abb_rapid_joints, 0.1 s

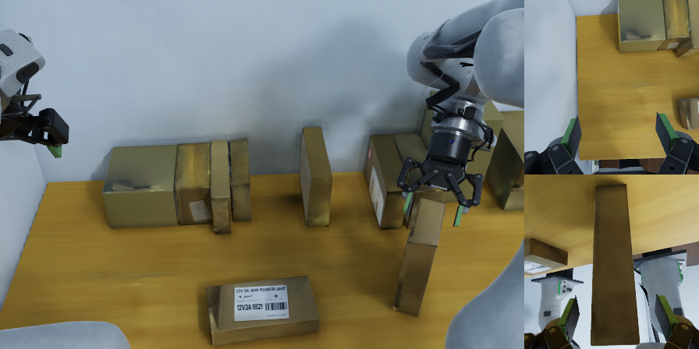R joints -3 20 -6 -113 14 86 12, 393 -302 160, -67 32 -66, -44 -90 0, 87. L joints 6 -62 6 -161 1 126 10, 350 367 381, 46 0 -89, 2 -100 1, 88. Camera -330 53 892, 77 -4 -64, -6 -100 0
T_ROB_R: MoveAbsJ [-2.5,20.2,-6.2,-113.3,14.2,85.5,11.9], vmax, fine, tool0;
T_ROB_R: g_MoveTo 87.4;
T_ROB_L: MoveAbsJ [5.8,-61.5,6.4,-160.6,0.9,125.8,9.6], vmax, fine, tool0;
T_ROB_L: g_MoveTo 87.6;

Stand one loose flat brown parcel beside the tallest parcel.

T_ROB_R: MoveAbsJ [-2.5,22.0,-6.1,-113.8,14.5,87.8,11.3], vmax, fine, tool0;
T_ROB_R: g_MoveTo 87.6;
